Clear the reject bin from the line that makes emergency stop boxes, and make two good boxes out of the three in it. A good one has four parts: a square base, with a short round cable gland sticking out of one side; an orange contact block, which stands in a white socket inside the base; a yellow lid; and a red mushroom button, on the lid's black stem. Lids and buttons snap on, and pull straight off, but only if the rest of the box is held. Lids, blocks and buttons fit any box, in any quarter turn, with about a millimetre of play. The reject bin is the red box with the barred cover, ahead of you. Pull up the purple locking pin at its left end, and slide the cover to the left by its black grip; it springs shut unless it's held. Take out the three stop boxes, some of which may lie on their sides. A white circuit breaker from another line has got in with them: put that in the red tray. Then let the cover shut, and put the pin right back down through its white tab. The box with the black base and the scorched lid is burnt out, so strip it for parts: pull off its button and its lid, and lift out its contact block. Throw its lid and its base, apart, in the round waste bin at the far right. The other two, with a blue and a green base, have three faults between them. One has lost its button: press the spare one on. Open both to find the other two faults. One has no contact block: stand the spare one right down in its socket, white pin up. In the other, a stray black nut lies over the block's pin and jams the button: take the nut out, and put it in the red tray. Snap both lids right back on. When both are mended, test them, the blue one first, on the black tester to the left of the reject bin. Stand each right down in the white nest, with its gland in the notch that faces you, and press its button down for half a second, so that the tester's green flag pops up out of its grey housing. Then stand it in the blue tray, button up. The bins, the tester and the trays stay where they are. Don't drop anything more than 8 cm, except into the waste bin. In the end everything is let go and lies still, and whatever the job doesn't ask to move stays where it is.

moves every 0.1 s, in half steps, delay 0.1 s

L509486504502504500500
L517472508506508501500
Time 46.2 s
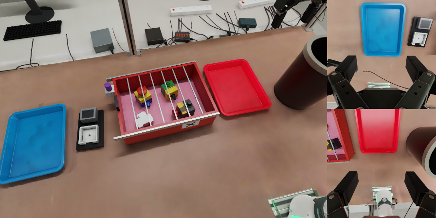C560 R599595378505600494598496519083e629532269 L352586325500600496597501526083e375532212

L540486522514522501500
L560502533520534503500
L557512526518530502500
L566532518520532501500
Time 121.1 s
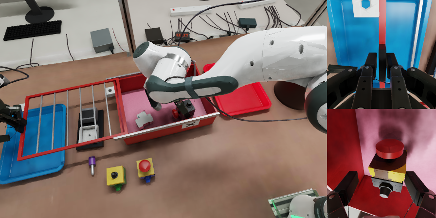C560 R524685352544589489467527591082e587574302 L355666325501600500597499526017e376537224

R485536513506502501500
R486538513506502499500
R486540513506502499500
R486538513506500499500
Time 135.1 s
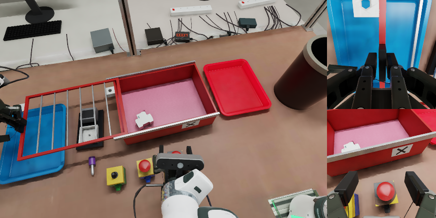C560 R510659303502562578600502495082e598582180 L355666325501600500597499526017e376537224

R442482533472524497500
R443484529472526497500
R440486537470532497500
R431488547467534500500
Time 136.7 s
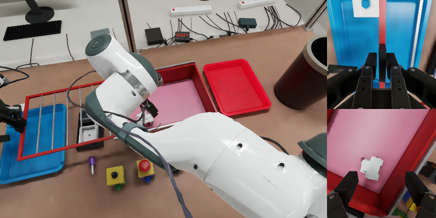C560 R483663341521597510568493427082e560581258 L355666325501600500597499526017e376537224

R459586490481524510500
R463572483483522510500
R463560476483520510500
R463556474485520513500
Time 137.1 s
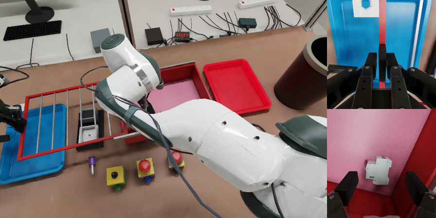C560 R481675344515599499556490418082e559588267 L355666325501600500597499526017e376537224

R466552479485516511500
R467550482489512510500
R469548484492508508500
R469548484492506506500
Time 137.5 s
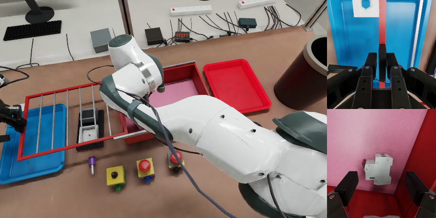C560 R480679344511599492549488414082e560590270 L355666325501600500597499526017e376537224

R469546482494506507500
R469546482494504507500
R471546483494504507500
R474540481494504507500
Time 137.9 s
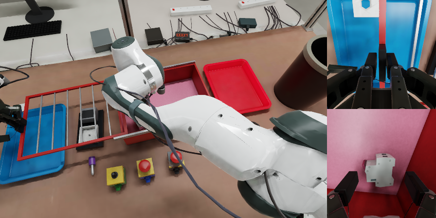C560 R480682344509599491547487413082e559591271 L355666325501600500597499526017e376537224

R474534481495502505500
R476528482495502505500
R476526482495502505500
R476526482495502505500
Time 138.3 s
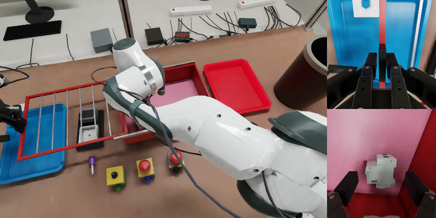C560 R480683344509599491547487412082e559592271 L355666325501600500597499526017e376537224

R476526480495500505500
R479524485
R485516492
R488508497
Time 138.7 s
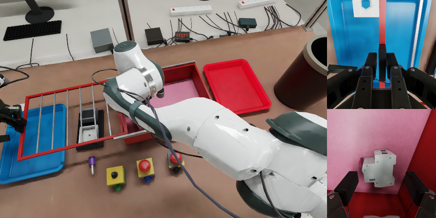C560 R478686342507599488546486412082e559593271 L355666325501600500597499526017e376537224

R491500502
R495496503
R499494504
R503496503
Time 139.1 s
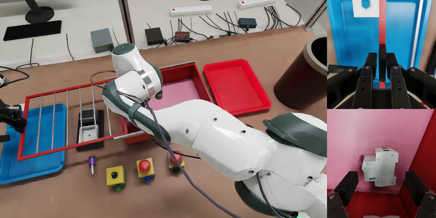C560 R476687342506599488547487413082e559595272 L355666325501600500597499526017e376537224

R504498499
R505498497
R503498495
R503498495
R503498495
R503498495
R503498497
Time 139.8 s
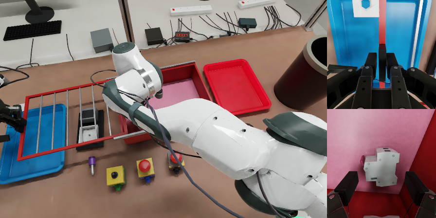C560 R476687342506599488547487413082e559595272 L355666325501600500597499526017e376537224

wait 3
R500508498
R500520500
R500528500
R500534500
R500536502
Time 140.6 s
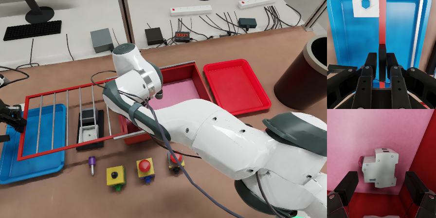C560 R477688342507599488547486413082e559595272 L355666325501600500597499526017e376537224

R497530503
R495528505
R492526506
R490528506
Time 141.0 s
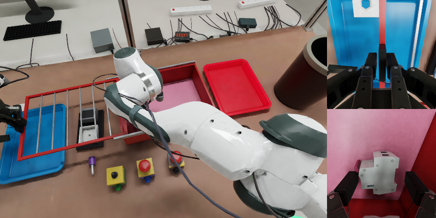C560 R478691341508599487546485413082e559597272 L355666325501600500597499526017e376537224

R490526508
R490520508
R490516508
R489510510
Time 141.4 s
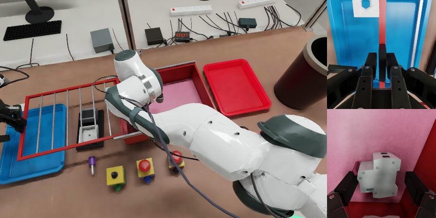C560 R478694341509599487546484413082e558598272 L355666325501600500597499526017e376537224

R489510510
R489510510
R492508506
R497508505
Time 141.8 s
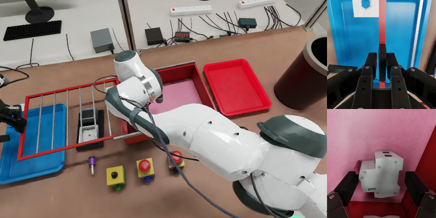C560 R477694341507599488546486413082e558598272 L355666325501600500597499526017e376537224

R499504504
hold
hold
hold
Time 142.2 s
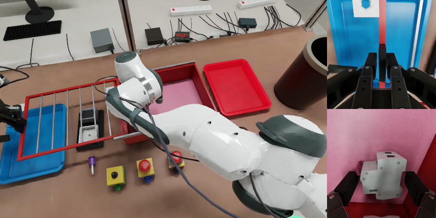C560 R477695342507599488546486412082e558598272 L355666325501600500597499526017e376537224

hold
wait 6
R502500500500500500460
R502500500500500500460
R502500500500500500460
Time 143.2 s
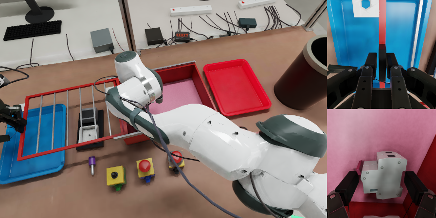C560 R476695342507599488547487413076e558598272 L355666325501600500597499526017e376537224

R502500499500500500460
R502500500500500500460
R502500500500500500460
hold
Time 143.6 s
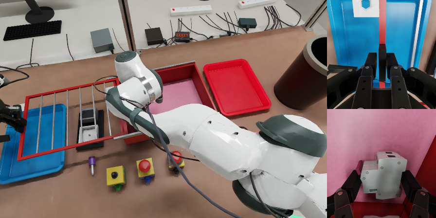C560 R476695342507599488547487413070e559598272 L355666325501600500597499526017e376537224

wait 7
R502480500
R502460500
R515436508
R530412513
R533416510
R553418511
R567422512
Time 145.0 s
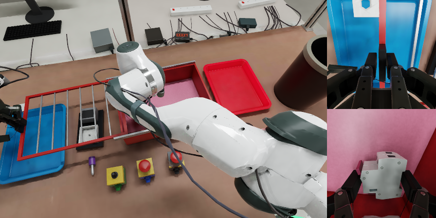C560 R477687346504599489547489413070e559594272 L355666325501600500597499526017e376537224

R571434511499500494490
R581438514500500492490
R585438515500500492490
R574448508499500494490
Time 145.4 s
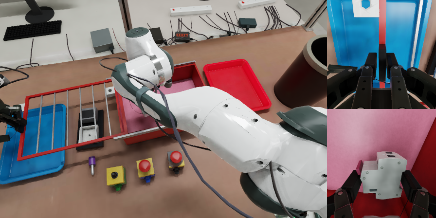C560 R485679351503599489547489413070e561587272 L355666325501600500597499526017e376537224

R580448511499500494490
R585448515499500494490
R572456509499500494490
R575454512 L519500505
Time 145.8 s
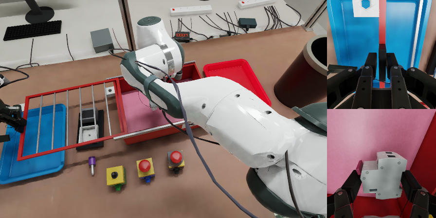C560 R494674356504599489547489412070e562582270 L355666325501600500597499526017e376537224

R578452517 L537500509
R567460510e508468477 L536500511
R573458514e510466478 L556500516
R579458515501500494490 L567500521
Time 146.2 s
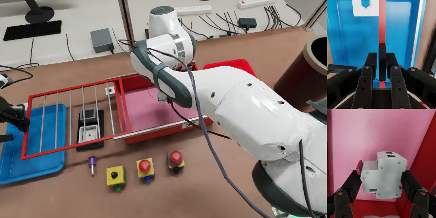C560 R503669362504599490547489412070e564578271 L359666326501600500597499526017e377537224

R561464505 L555500520
R566462508 L562498524
R573462512 L567498529
R562466507 L551498529
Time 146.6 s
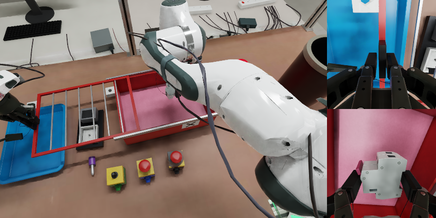C560 R512666367505599491547490412070e565575270 L369666327502600500597498526017e379537224

R571466513 L560498533
R576464519 L565500539
R563468513 L549502535
R569468519499500498490 L558504539
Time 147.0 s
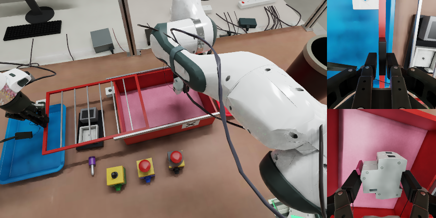C560 R520664371504599491547490412070e567573271 L378665328502600501597498526017e381537224

R577468523 L566506543
R564472516 L550508541
R569474521 L559508543
R574474524500498498490 L567510547
